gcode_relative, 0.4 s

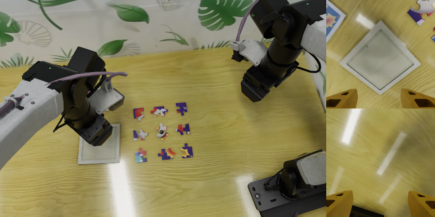R 232 -294 142, 0 0 -100, 43 -90 -1, 56. L 255 122 96, 0 -4 -100, -83 -55 2, 44. Camera -14 23 753, 38 -11 -92, -28 -96 0

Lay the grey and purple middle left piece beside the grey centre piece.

T1 G91 G1 X0.0 Y0.0 Z0.0 A0.0 B0.0 C0.0 S56.2
T2 G91 G1 X-1.3 Y56.9 Z8.8 A1.9 B1.4 C24.3 S44.9
